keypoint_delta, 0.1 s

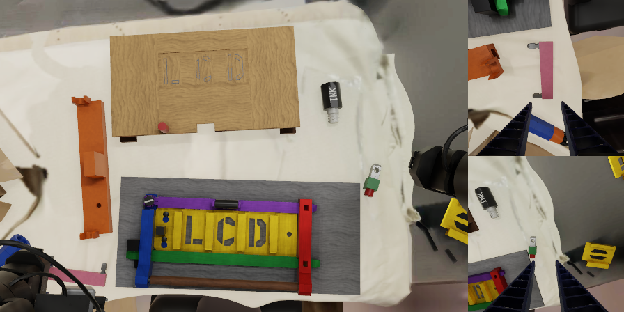R 303 607 35, 6 98 20, 97 0 -26, 32. L -287 709 -137, 2 100 0, -12 0 -99, 44. Camera 749, 3 100 10, 100 -3 0

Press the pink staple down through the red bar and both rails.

R500500500496500501505500499 L499501499500500501499500501
